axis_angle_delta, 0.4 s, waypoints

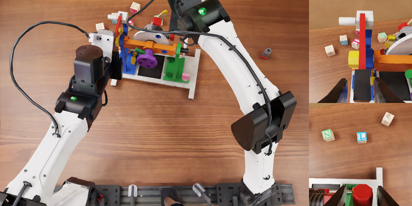R 486 -66 224, 56 -10 -83, -18 -98 0, 32. L 404 159 225, 86 -16 -49, -19 -98 -1, 29. Camera 37 35 886, 30 0 -95, -1 -100 -1

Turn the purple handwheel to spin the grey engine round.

right position: -1.4 0.1 2.1; rotation: -0.66 -0.66 0.35 0.4
left position: -1.8 0.3 1.4; rotation: -0.69 -0.39 -0.61 0.9; gripper: 3.0
